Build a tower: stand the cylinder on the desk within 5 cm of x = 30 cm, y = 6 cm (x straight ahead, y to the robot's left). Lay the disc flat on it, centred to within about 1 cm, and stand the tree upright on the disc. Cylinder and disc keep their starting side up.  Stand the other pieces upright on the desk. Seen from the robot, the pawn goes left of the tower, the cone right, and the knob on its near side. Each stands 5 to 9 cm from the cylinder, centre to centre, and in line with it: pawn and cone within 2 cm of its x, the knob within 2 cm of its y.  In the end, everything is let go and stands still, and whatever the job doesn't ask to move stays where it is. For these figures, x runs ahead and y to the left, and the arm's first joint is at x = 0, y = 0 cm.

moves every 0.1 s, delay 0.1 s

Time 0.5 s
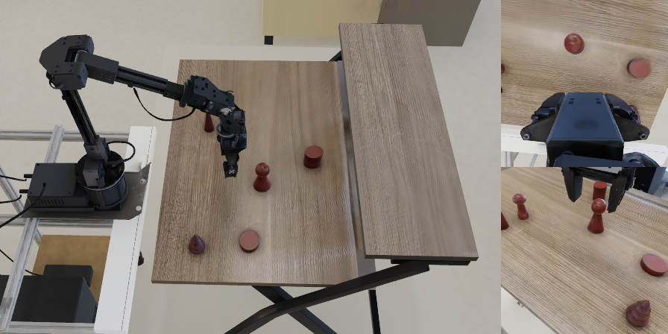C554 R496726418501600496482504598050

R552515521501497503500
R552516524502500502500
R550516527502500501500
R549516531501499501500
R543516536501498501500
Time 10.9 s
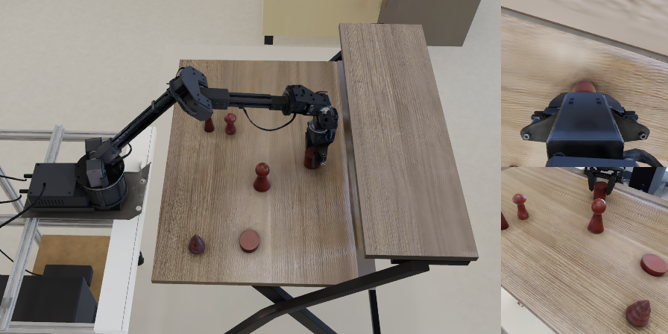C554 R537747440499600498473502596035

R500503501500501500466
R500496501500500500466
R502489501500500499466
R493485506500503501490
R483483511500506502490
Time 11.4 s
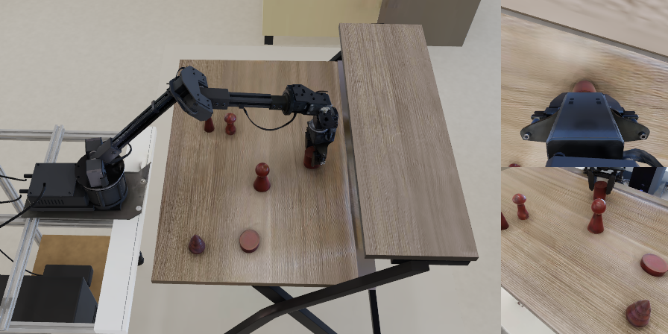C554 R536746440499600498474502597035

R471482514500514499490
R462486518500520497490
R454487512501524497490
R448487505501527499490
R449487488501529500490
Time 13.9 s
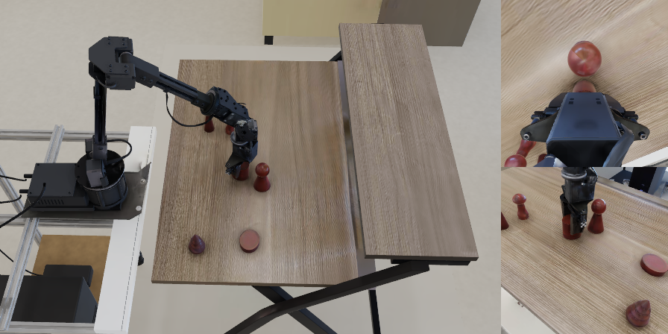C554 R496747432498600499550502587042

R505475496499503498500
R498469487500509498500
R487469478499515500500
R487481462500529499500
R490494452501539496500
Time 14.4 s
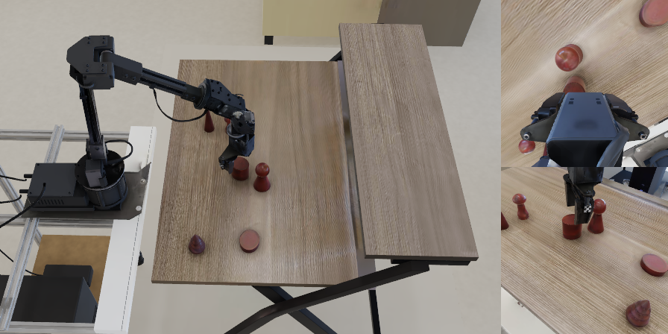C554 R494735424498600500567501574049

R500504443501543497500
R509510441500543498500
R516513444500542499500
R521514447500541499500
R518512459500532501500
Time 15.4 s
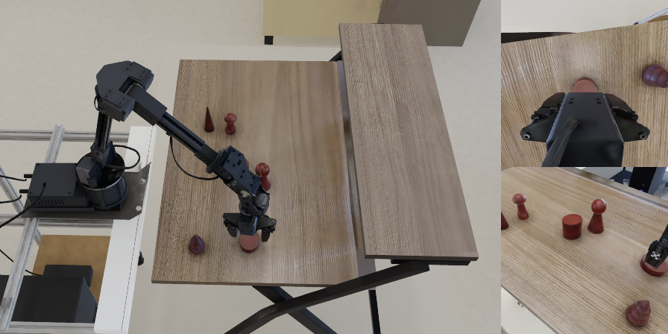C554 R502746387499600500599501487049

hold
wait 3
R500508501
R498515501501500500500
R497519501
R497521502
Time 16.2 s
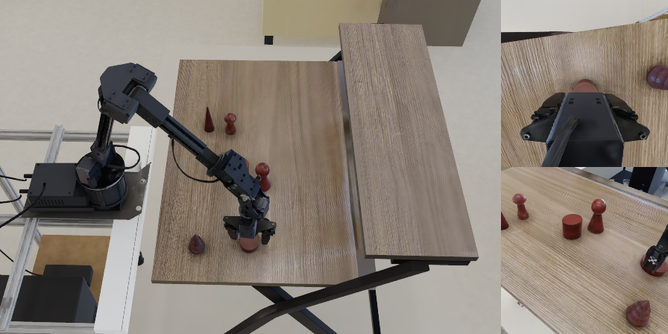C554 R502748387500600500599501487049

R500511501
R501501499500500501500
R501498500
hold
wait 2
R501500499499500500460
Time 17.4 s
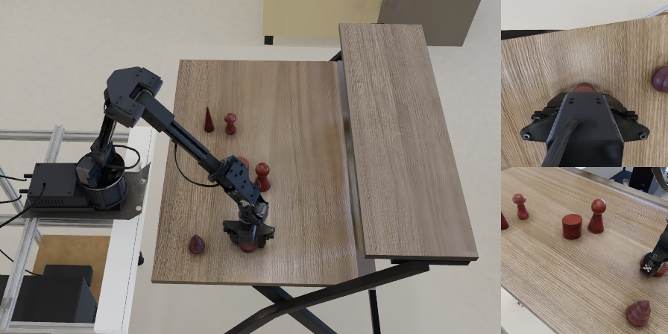C554 R501751388497600502599503486039

R489479517499485500490
R479482528500476500490
R475484541501467501490
R477484548501461501490
R486485553500459500490
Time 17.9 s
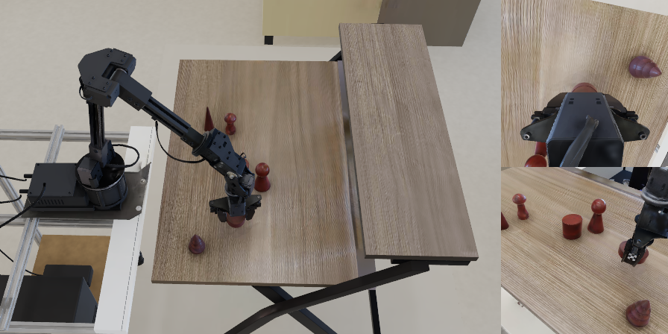C554 R493742403497600501595503531039

R492486554500459500490
R505487551500461500490
R514487548500464499490
R516490538500472499490
R512494528500480500490
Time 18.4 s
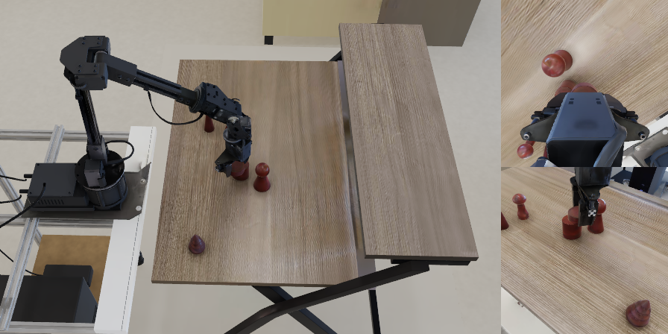C554 R495735428499600500558501581039

R504509515499488501490
R499521507499494501490
R499514501500499500490
R499502499501501500490
R501499500
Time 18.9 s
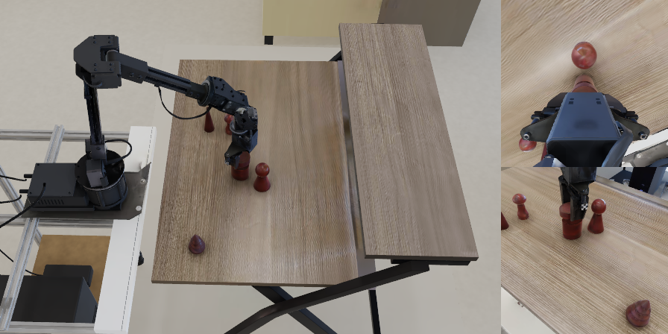C554 R496738432498600499550502586039

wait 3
R499507500
R498513499500500501490
R498512500
R498510501
R500503500
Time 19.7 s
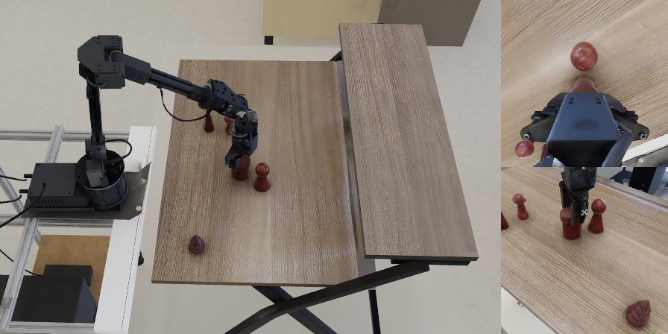C554 R496741432498600499550502586039

R500499499
hold
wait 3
R499500500500500500514
R498499500500500501512
R501487497499500500510
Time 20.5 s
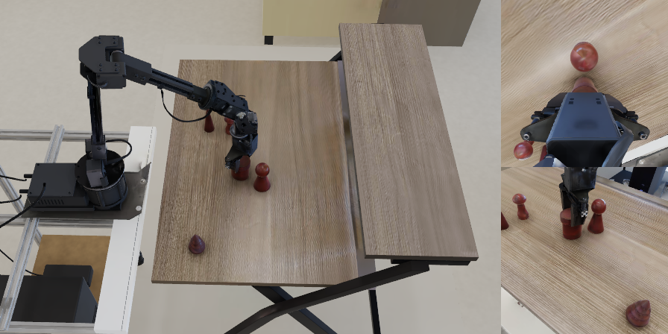C554 R496742432498600499550502586044

R503476493499500498500
R494476482500500499500
R482482471500500501500
R479490457499502499500
R478496448499502497500
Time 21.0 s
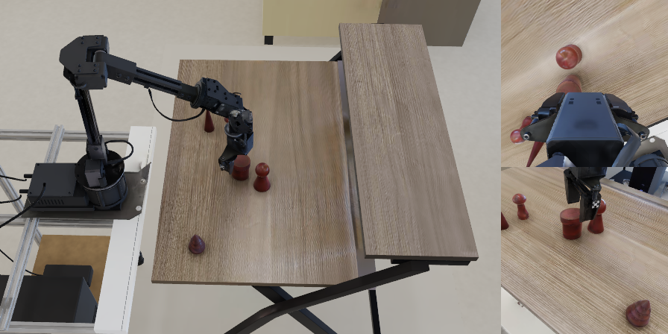C554 R492733422498600499548502588049

R476498443501503497500
R474498444501504498500
R474498446500504499500
R476499449500504499500
R484498457500504498500
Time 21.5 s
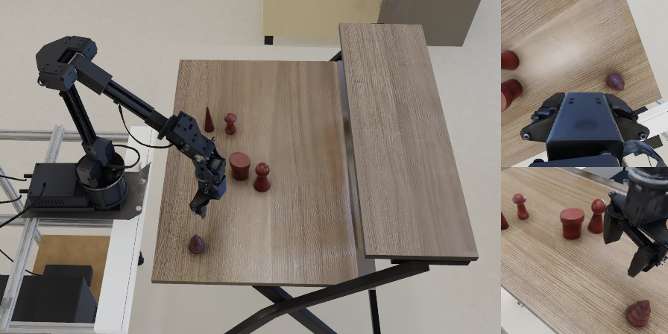C554 R480733394499600499548501588049

R490498465499503498500
R492509482500503500500
R492520494502503502500
R495513500502500502500
R498503501
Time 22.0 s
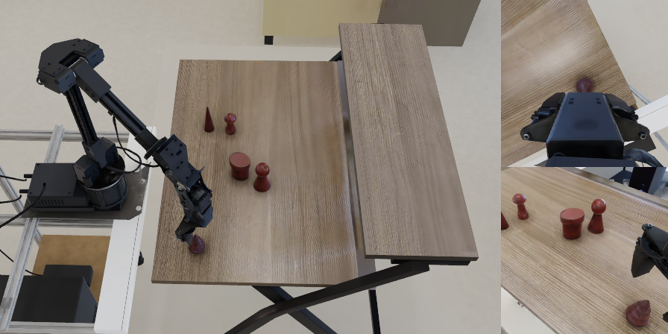C554 R476736385498600500550501587049

hold
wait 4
R500508501
R499516502500499500500
R499523504
R500526505501498501500
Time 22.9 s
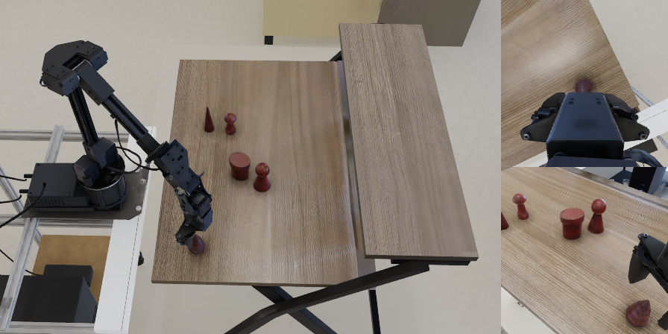C554 R476741385500600499550501587049

R499524504
R499520503
R500509500500500501500
R499501498
hold
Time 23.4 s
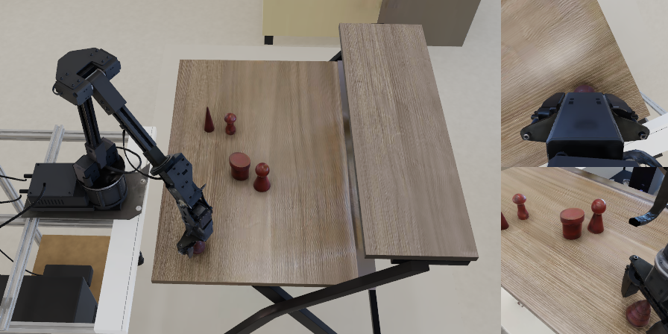C554 R476748385499600500550501587049

hold
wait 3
R501501500499500500460
R501500500500500500460
R500500501500501500465
R500500500500501500475
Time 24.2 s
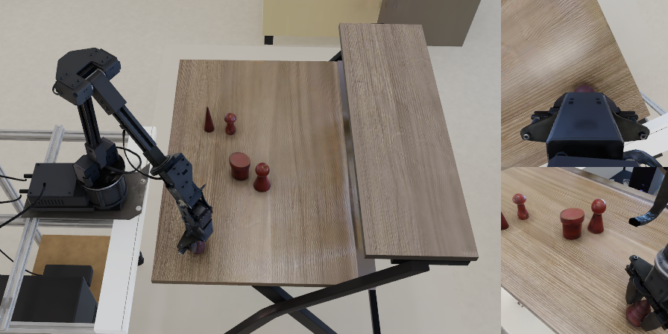C554 R476748385499600500550501587026

R499500500500501500475
R499500500500501500475
R501491500
R502483499499501500490
R509476511
R514473523498499499490
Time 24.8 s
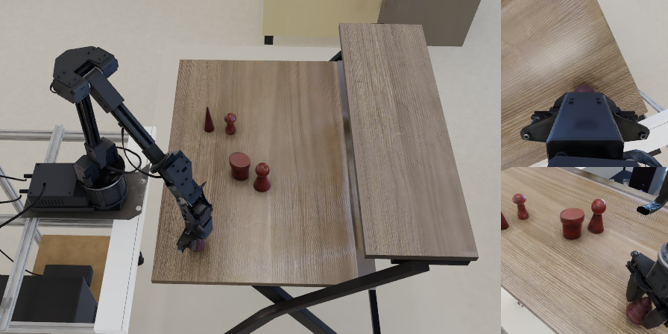C554 R476743386498600501552501586026

R521476540498498499490
R525479551
R527482558
R526484558499498501490
R525484556
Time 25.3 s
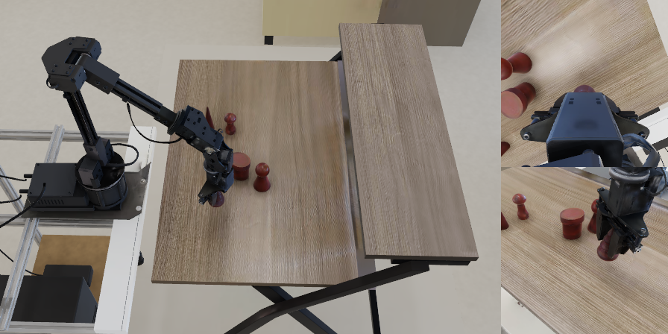C554 R486734408498600499552501586026

R525484555
R519488544
R515491534
R507506519
R502519510
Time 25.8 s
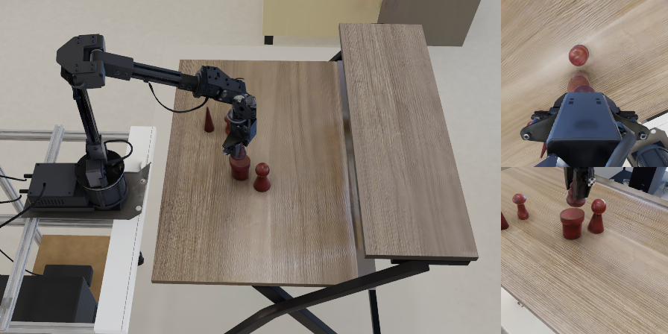C554 R496728430498600500550501587026

R500512502
R500501500500501500490
R501497500
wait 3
R499507500
R499513500499499501490
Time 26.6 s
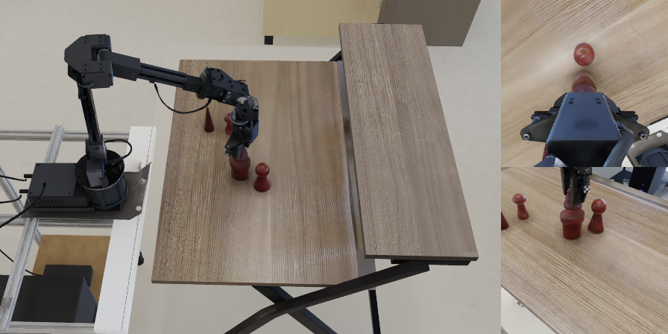C554 R497731431498600499549502587026

R499511499
R499509498
R500503499
R501498501500501499490
R501498500
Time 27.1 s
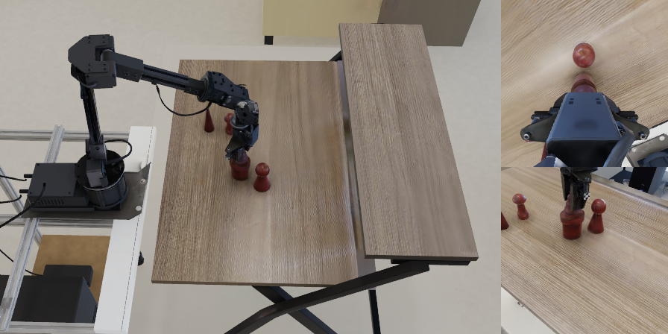C554 R496734431498600499549502587026

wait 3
R499500500500500501523
R498500499499500502523
R502489496499500500519
R507478493499500498500
R517482488
R524489483500501500500
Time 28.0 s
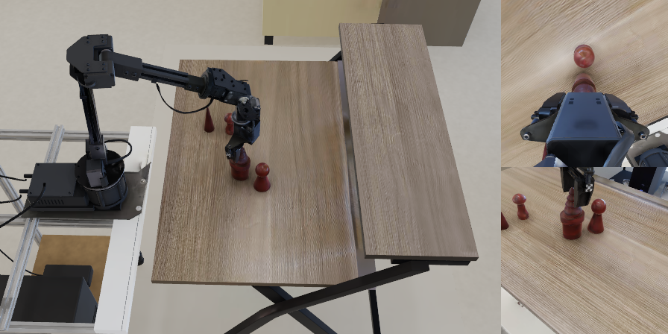C554 R498730431498600498549502587048

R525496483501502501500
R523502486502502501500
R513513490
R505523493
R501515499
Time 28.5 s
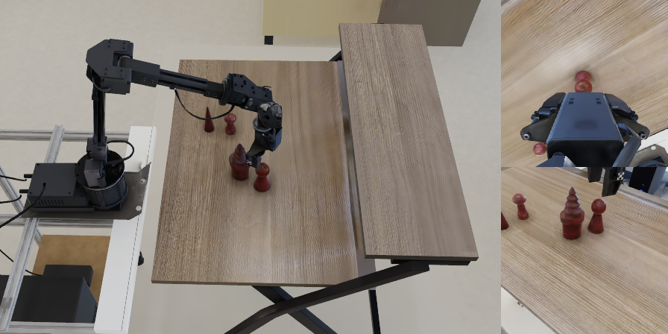C554 R509730424499600498550502586048

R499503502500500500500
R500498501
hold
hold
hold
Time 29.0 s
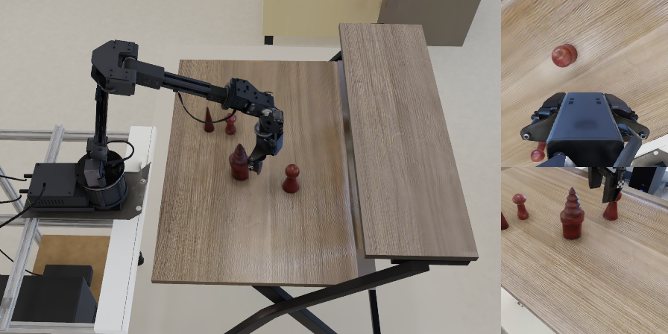C554 R509731424498600498550502586048

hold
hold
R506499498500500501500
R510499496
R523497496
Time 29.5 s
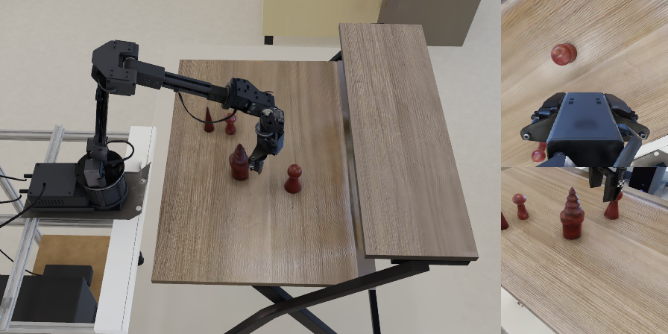C554 R510731424500600498550502586048

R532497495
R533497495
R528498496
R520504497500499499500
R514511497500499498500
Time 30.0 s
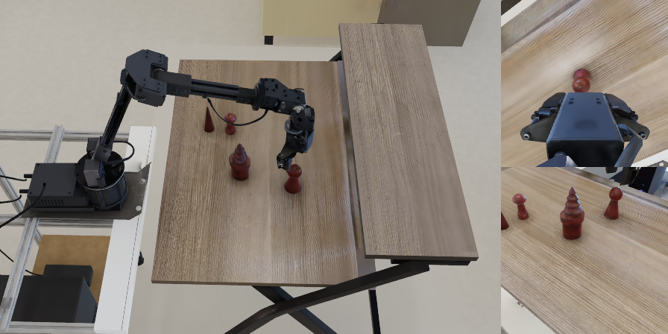C554 R525729424500600499550501586048

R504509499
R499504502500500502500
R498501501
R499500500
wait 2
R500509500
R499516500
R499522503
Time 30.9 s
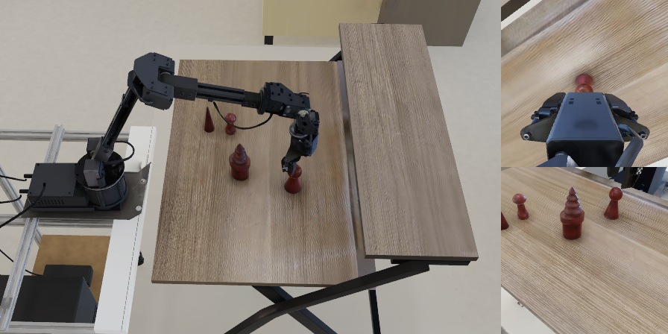C554 R526733423500600498550501586048

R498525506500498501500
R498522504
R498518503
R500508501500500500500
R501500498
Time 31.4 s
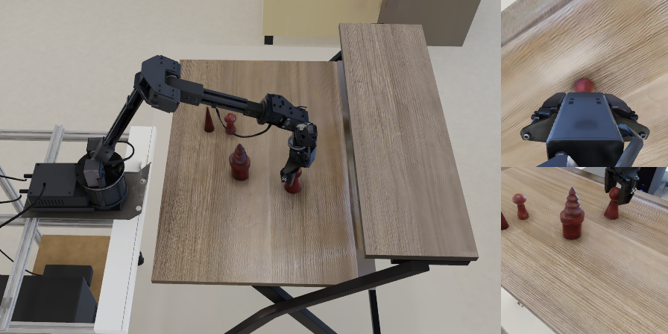C554 R525741423499600498550502586048

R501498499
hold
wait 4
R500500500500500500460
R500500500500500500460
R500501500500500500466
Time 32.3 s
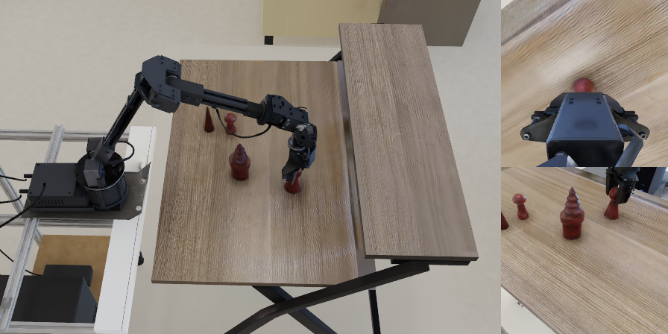C554 R526741423499600498550502586031

R500500500500500500473
R499500500500500501473
R500501500500500501472
R501488504500501499490
R501476507
R492481522499507501490
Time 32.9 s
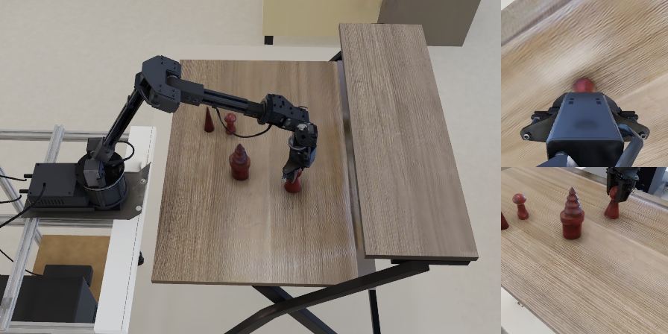C554 R525739424498600498550503587028

R484487537499513501490
R475493548500515500490
R469496550500518498490
R460495540500519497490
R453495531500518498490
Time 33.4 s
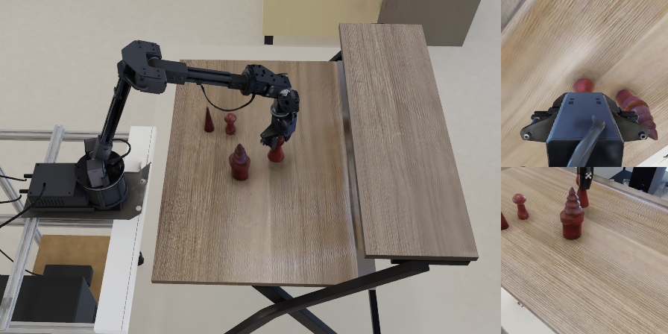C554 R514735442498600499573502568028

R456496518500515499490
R463496510500511498490
R476508504499506500490
R487519502499502501490
R494521501500502501490
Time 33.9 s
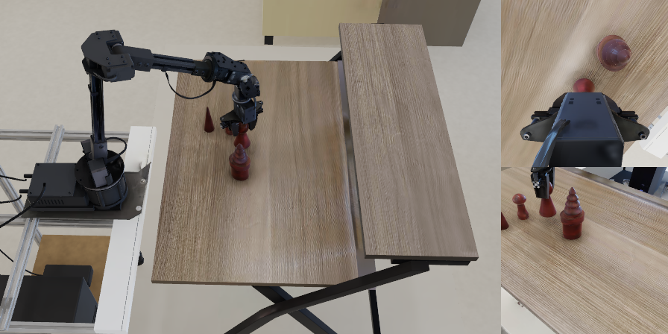C554 R497737449499600499586501551028

R496518503501502501490
R499508501
R501499498
R501499498
hold
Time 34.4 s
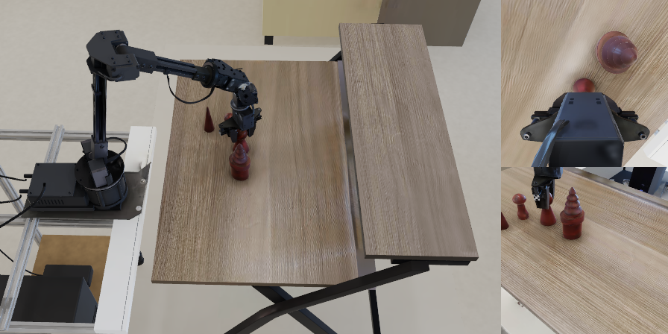C554 R496741449499600499586501551028

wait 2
R498500500499501501516
R498500499499500501516
R498487502499497500513
R500475505500495498500
R488472511500489499500
R473475517499482501500
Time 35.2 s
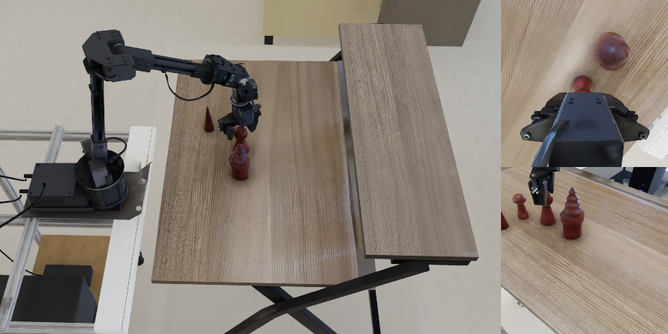C554 R495736449498600499585503553043

R465482525499474501500
R462486528500470500500
R466489525500474500500
R472491520500479500500
R485505512500487499500
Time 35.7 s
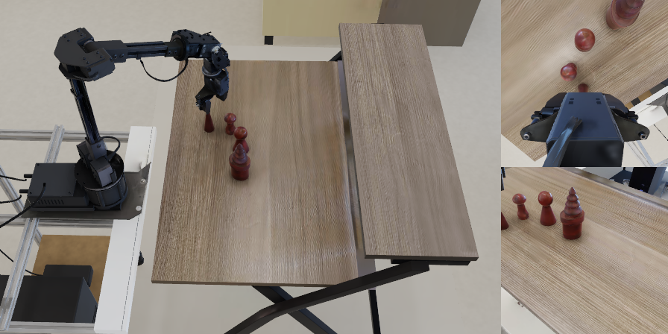C554 R479728463498600499554502584043

R495517508501494498500
R500511503501498499500
R500501500500500501500
hold
hold
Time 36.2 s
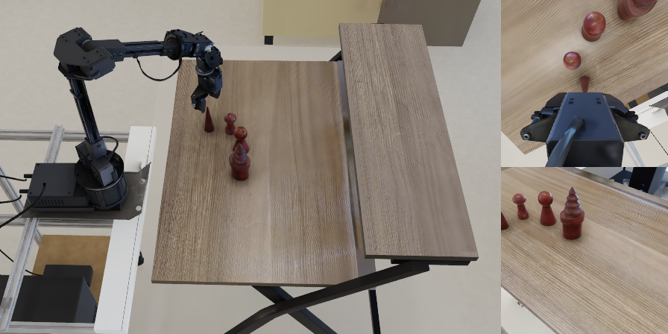C554 R478731465499600499551501586043

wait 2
R499508499
R499516499
R498524499
R498527499
R498523499
R498520499
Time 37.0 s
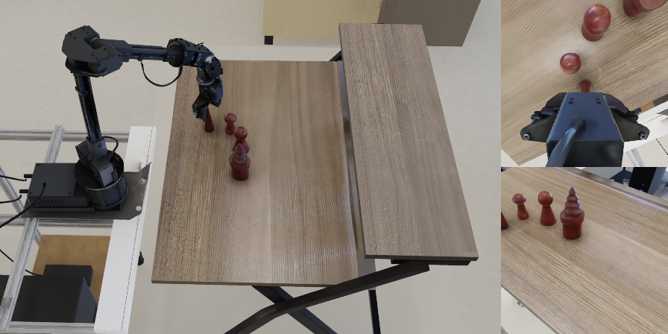C554 R478739465499600499550501586043

R500509499
R501501499
hold
hold
hold
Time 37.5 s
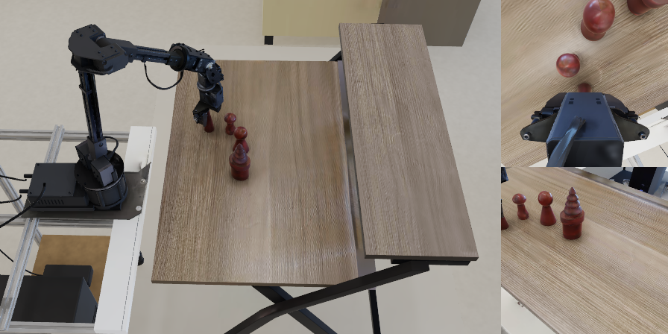C554 R478742465499600499550501587043

hold
R499500501500500500460
R500500500500501500460
R500500500500501500472
R500500500500500500489
R500500500500500500489
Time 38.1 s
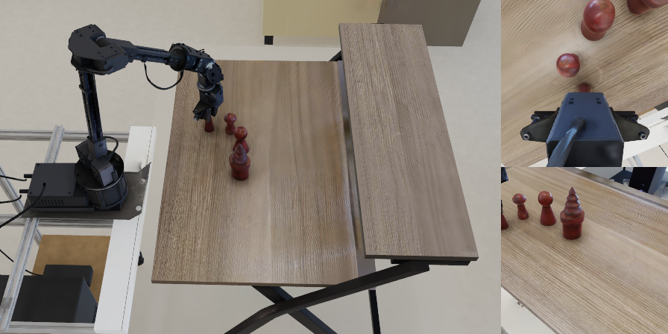C554 R478742465499600499550501587012

R500500500500501500489
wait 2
R501492500
R502483500500500499490
R499481485499503500490
R495482469499506501490
R495486453500512501490
R497490445501517501490
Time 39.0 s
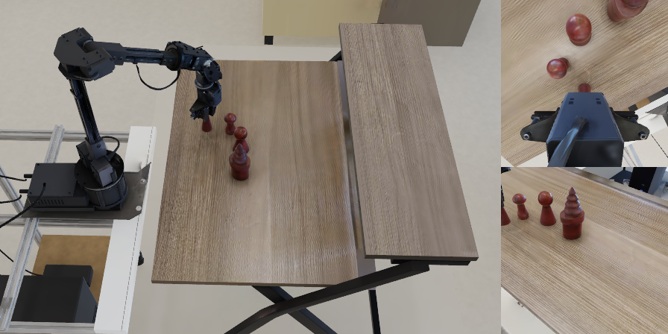C554 R477735455498600498556503583012

R506490442501518501490
R512490442501518500490
R524490443501519499490
R532491446501519499490
R535491453500517499490
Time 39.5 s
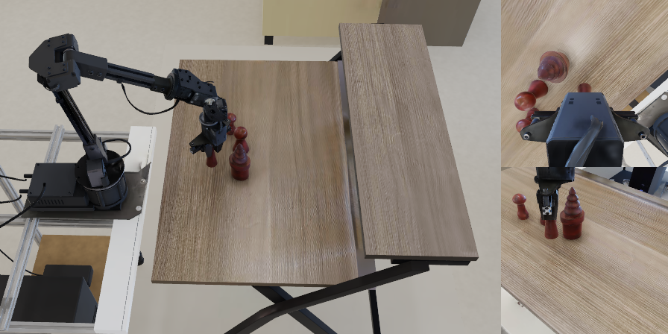C554 R486730426499600500578501563012

R532495459500514501490
R526506472500510499490
R520516481500507497490
R506528492500503500490
R496535497500502503490
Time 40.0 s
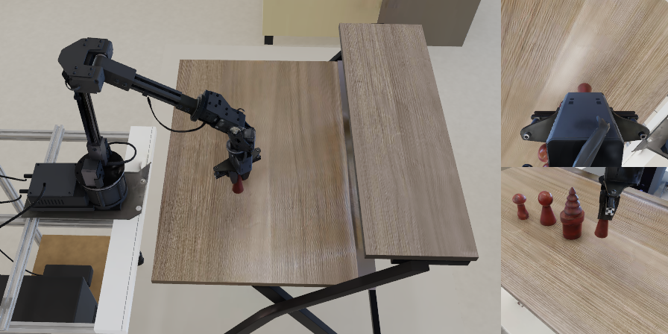C554 R497734413501600500587499550012

R494528499
R496519500
R500506501500500500490
R501500502
R501499502
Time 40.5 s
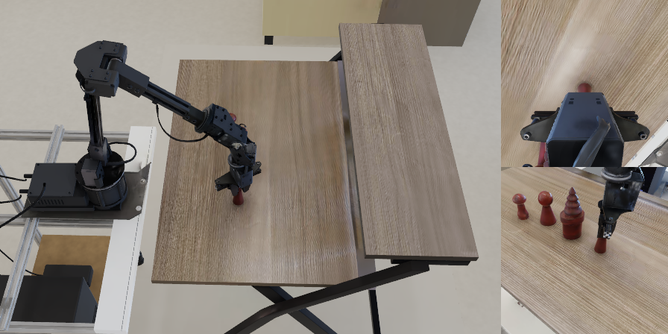C554 R496742413498600500587502550012

hold
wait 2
R499500500500500501535
R498499500500500501535
R500488499499501500526
R503475497498501498507
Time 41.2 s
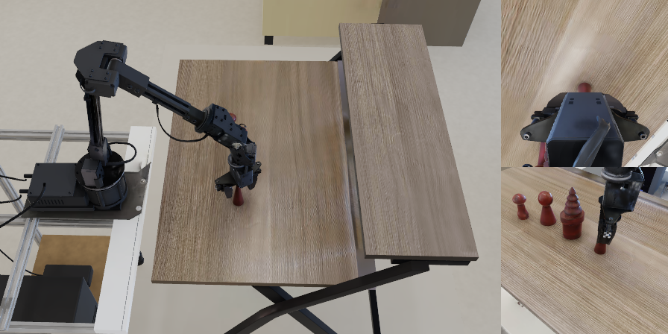C554 R496741413497600500587503550042

R505462505499498497500
R502454513499496498500
R499458529499491498500
R497466543500487497500
R497486555500484498500
